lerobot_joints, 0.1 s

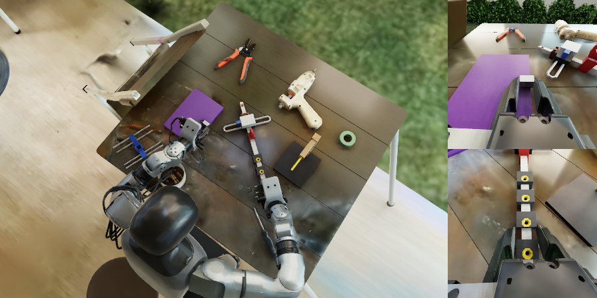R joints -68 -69 72 -6 71 20 13, 319 -100 16, 43 56 -70, 78 -62 -2, 33. L joints -20 30 -3 -18 -38 37 21, 367 182 32, 93 0 -37, 0 -100 2, 22. Camera 51 -151 1237, 23 19 -96, 61 -79 -1
{"right_j1.pos": -67.7, "right_j2.pos": -69.0, "right_j3.pos": 71.8, "right_j4.pos": -5.5, "right_j5.pos": 70.6, "right_j6.pos": 20.1, "right_j7.pos": 13.2, "right_grip.pos": 40, "left_j1.pos": -19.8, "left_j2.pos": 29.9, "left_j3.pos": -2.9, "left_j4.pos": -17.6, "left_j5.pos": -38.5, "left_j6.pos": 36.9, "left_j7.pos": 20.5, "left_grip.pos": 27}

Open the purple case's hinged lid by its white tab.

{"right_j1.pos": -67.7, "right_j2.pos": -69.0, "right_j3.pos": 71.8, "right_j4.pos": -5.5, "right_j5.pos": 70.6, "right_j6.pos": 20.1, "right_j7.pos": 13.2, "right_grip.pos": 39, "left_j1.pos": -20.6, "left_j2.pos": 30.3, "left_j3.pos": 5.7, "left_j4.pos": -20.0, "left_j5.pos": -49.6, "left_j6.pos": 42.3, "left_j7.pos": 19.3, "left_grip.pos": 0}
